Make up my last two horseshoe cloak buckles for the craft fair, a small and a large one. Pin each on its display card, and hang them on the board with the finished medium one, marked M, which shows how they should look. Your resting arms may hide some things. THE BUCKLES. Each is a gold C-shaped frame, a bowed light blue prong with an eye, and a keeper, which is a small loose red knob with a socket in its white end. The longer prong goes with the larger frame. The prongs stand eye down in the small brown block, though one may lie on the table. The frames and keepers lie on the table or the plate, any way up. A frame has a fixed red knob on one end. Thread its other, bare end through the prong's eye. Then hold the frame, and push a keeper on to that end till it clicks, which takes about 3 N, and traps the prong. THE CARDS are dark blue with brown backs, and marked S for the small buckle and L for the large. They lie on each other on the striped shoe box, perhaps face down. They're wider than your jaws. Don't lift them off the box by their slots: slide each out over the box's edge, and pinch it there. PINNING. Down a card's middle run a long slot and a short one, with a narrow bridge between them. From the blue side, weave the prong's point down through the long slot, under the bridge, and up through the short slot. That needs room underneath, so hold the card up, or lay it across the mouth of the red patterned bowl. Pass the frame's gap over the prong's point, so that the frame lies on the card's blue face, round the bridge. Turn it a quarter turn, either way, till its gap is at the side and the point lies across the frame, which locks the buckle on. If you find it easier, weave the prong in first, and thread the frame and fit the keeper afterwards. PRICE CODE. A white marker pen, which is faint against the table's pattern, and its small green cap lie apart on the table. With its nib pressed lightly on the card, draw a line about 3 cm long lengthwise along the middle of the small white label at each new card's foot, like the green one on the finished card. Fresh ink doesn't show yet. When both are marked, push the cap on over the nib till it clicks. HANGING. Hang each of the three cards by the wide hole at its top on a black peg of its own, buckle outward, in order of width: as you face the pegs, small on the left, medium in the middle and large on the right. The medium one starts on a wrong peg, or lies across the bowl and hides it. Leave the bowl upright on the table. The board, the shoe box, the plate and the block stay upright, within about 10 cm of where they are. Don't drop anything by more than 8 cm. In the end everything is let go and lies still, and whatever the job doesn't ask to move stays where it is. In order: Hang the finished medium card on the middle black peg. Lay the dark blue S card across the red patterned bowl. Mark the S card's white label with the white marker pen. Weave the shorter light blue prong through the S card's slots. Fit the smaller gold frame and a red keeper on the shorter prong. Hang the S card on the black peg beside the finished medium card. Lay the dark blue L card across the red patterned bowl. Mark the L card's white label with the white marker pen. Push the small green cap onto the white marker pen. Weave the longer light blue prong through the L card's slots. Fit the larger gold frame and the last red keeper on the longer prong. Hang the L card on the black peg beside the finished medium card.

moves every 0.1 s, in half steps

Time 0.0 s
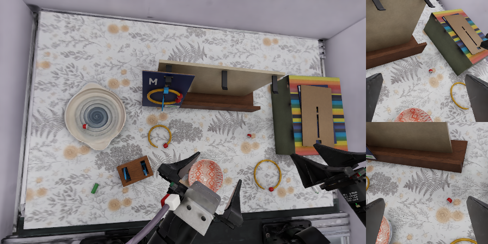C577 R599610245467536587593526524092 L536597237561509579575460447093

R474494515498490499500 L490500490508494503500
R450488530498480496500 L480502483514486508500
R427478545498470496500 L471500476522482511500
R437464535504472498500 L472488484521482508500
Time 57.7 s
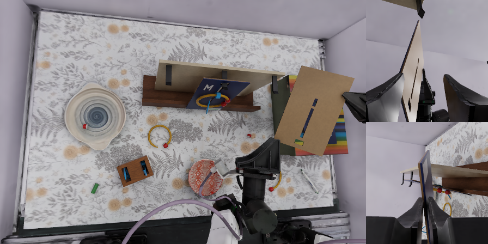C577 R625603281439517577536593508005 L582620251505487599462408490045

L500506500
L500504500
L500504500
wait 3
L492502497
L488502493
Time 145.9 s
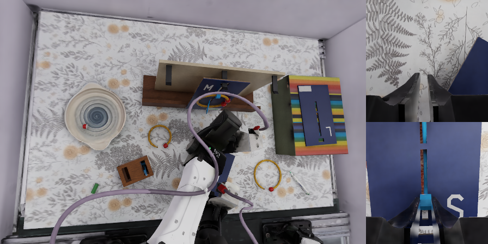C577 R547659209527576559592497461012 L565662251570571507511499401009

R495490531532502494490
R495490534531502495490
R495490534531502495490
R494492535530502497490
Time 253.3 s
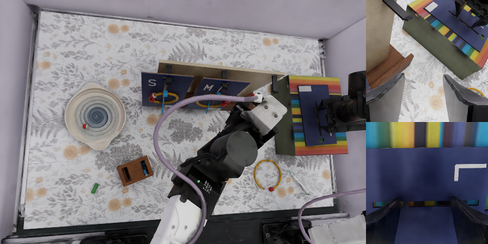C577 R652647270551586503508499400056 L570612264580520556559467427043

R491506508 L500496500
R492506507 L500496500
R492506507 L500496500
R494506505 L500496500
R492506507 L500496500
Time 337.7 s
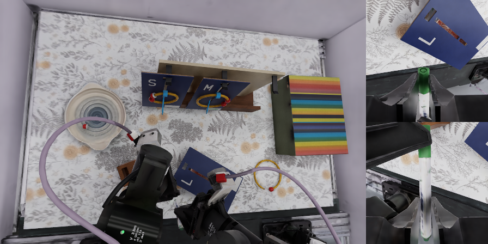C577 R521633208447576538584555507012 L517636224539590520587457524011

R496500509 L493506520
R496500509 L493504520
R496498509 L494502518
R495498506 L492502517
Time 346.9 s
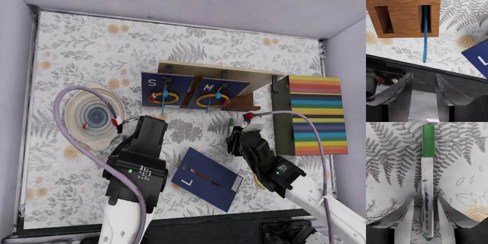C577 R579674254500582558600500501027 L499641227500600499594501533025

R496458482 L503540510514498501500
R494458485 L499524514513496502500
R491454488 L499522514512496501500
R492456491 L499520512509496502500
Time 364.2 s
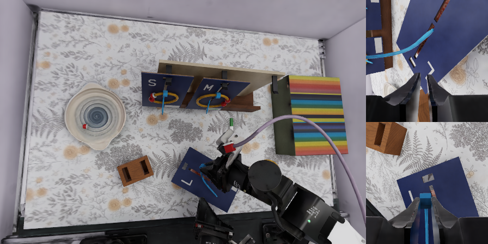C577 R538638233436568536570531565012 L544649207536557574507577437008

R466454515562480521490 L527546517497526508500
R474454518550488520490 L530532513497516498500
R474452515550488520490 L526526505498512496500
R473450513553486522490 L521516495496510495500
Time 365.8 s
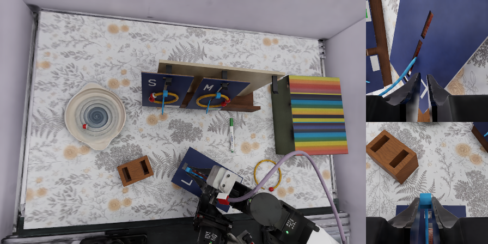C577 R528635231419539543548502588012 L547654209542559569500576436008

R504482511508506509490
R504482508508504509490
R502480507507504508490
R502482504505502506490
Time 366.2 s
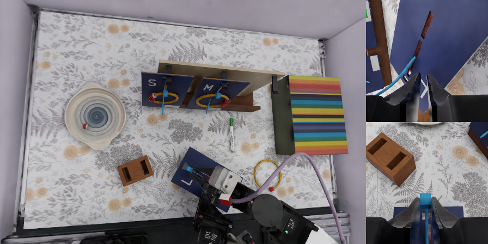C577 R529635232419536545549501587012 L547654209542559569500576436008

R499484504
R500492503
hold
R503506500
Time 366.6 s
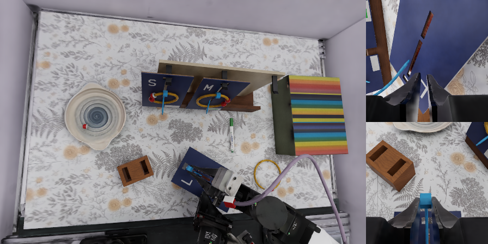C577 R528633232418534546549501587012 L547654209542559569500576435008

R503506500
R501506498
R501504498
R501504498
R501504498
R501504498
R501504498
R501504498
R501504498
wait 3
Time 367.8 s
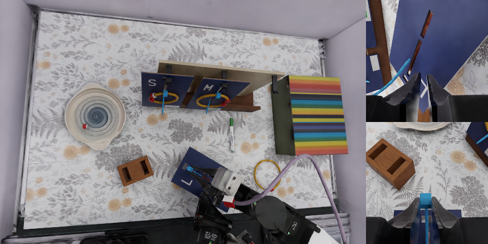C577 R529633232418534546549501587012 L547654209542559569499576435008

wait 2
R500502500498502496490 L503502512
R500506500496502492490 L505508521
R500504503496502492490 L507508520
R498498503498502493490 L512508521
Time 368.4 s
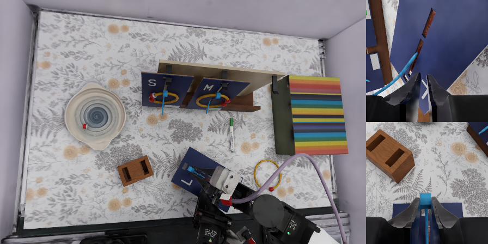C577 R530636231420539545550501587012 L547655211540559570499577436008

R491490506498502496490 L517508518498504496500
R490484507500502497490 L517508518498506496500
R487482508 L516508515498506496500
R488488506500502497490 L516506509499506494500
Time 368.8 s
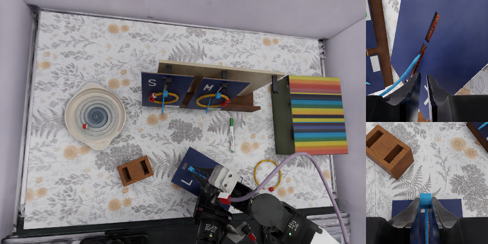C577 R531636231421542545550501586012 L547656214540559570499577436008

R488494506498504493490 L515506504499506494500
R487496508498504493490 L512508501498506496500
R485500506499502494490 L509510502498504496500
R485504504 L507512500
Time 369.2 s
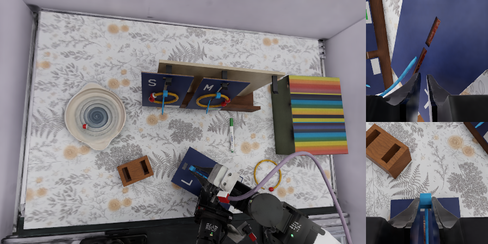C577 R531635232423544546552500586012 L548656214541558570499577436008

R486506502 L506514502
R483502502 L506512502
R483498502 L506508502
R483496502 L506504502
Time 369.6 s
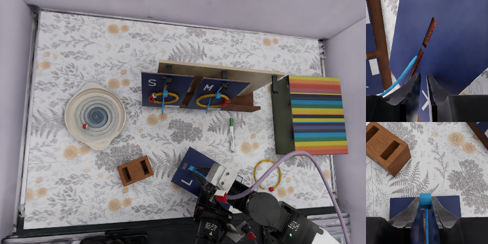C577 R531637232424546546552500586012 L548657214541558570499577436008

R485496504 L506504502
R490494503 L504504501
R496494502 L504504501
L503504500
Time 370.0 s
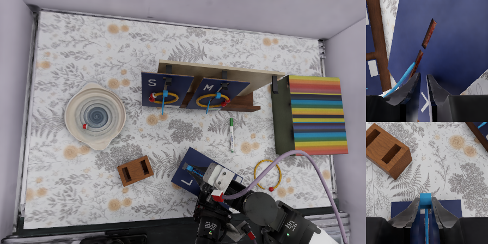C577 R529636232424545546551500586012 L548658214542558569500577436008

hold
hold
hold
hold
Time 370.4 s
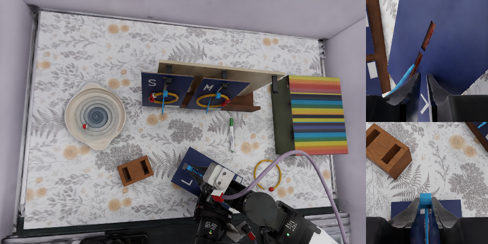C577 R529636232424545546552500586012 L549658214543558569500576435008

hold
R500502500
L500502500
R500504500
R500506500
R500508500
R500510500
R500512500
R500514500
R500514500
R500516500
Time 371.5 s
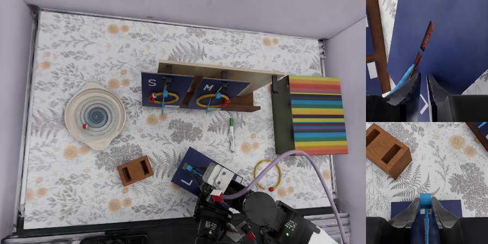C577 R529637232424546546551500586012 L549658214543559569499576435008

R500514500
R501514498
R501514498
R503514500
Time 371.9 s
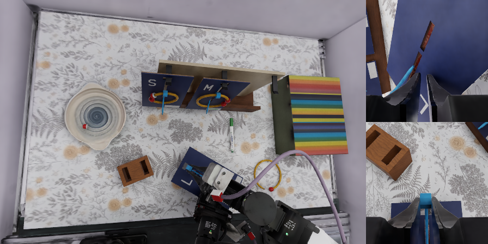C577 R529636232423545546551500586012 L549658214543559569499576435008

R504514498
R504516498
R505514496
R503508500
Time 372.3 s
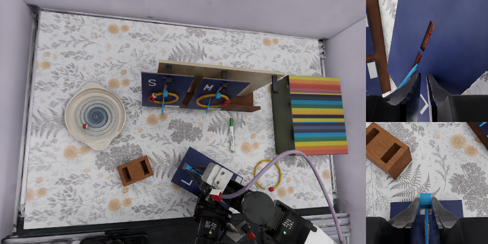C577 R529638232424545546551500586012 L549658214543558569499576435008

hold
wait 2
R503502500 L500500500
R503506500 L500502500
R503508500
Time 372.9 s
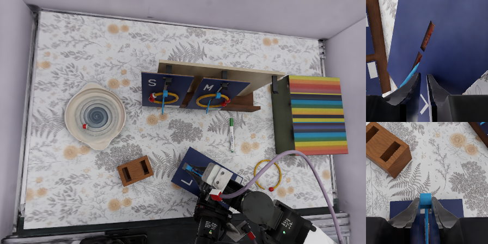C577 R529639232424545546551500586012 L549658214543558569499577436008

R503508500
R502506501
R502508501
R504514501496500495490
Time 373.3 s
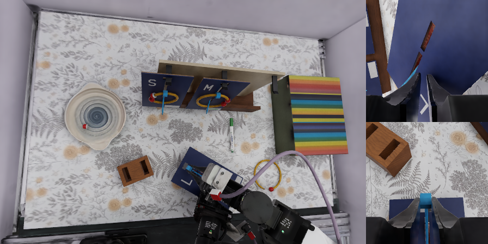C577 R530640232424546546551500586012 L549658214543558569500577436008

R507520498491500488490
R508526496489500482490
R511528496485500476490
R504518498485500476490
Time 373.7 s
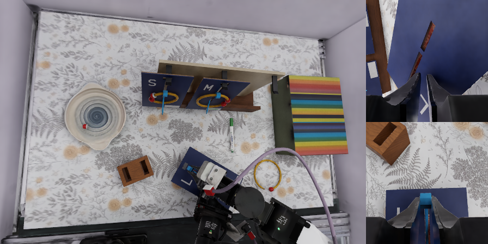C577 R531646231428554543551500586012 L549658214543558569500577436008

R503510500487500478490
R503510500487500478490
R505514496486500475490
R507516498485500474490
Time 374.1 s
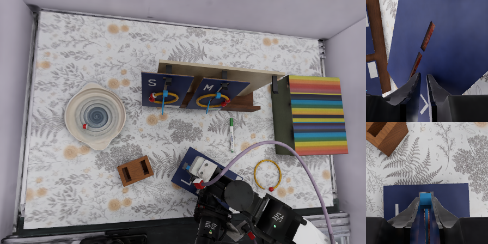C577 R531649231434564540551500586012 L549658214543558569500577436008

R506516495485500474490
R506514495485500474490
R506516495485500474490
R506516495484500471490
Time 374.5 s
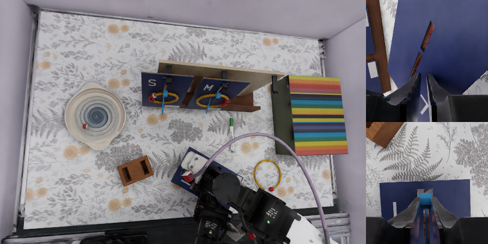C577 R531651231440571536551500586012 L549658214543558569500577436008

R508520493484500471490
R510522493483500470490
R513526492483500470490
R515520494486500475490
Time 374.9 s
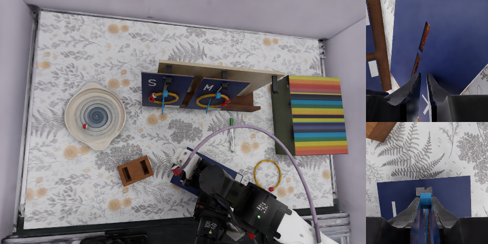C577 R530653231449580530551500586012 L549658215542558570500577436008

R516514492491500481490
R517510490494500485490
R515506494496502489490
R508500496498502493490
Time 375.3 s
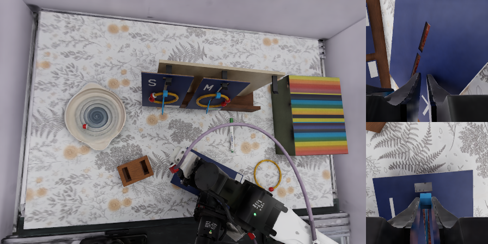C577 R531655230453584528551500586012 L549658214543558569500577436007

R504496498
R503494500
R499494502
R499494502
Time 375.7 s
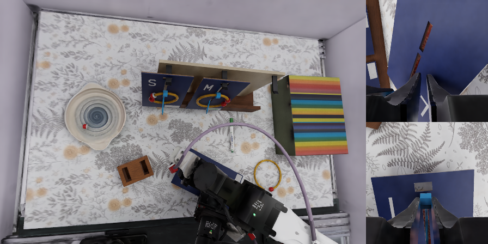C577 R532655230455585528551499586012 L549658214543558569500576436007

R497496500 L496500499
hold
hold
L496500502
L496500502
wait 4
R498498499500498500490
R498498499498494499490
R497498498498492499490
R498500496497490498490
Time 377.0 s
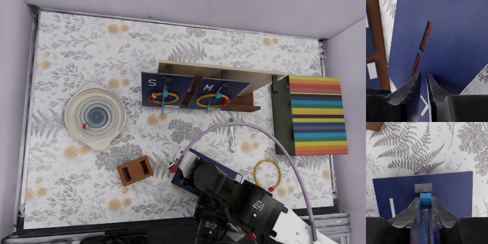C577 R531654231454584528551499586012 L549658214543558569500576436007

R501504496498492496490
R504508495498492496490
R504510495498494496490
R504510495497494498490
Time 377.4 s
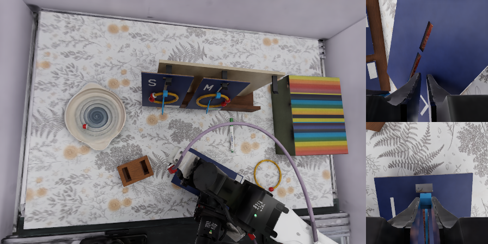C577 R531654231454585528550498587012 L549658214543558569500576436007

R504510495497496498490
R502508497
R501506498
hold
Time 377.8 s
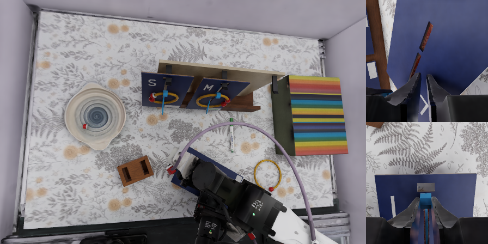C577 R531655230455585526548499588012 L549658214543558569500576435007

hold
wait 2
R502500501500502497490
R502500501498502496490
R502502501498504493490
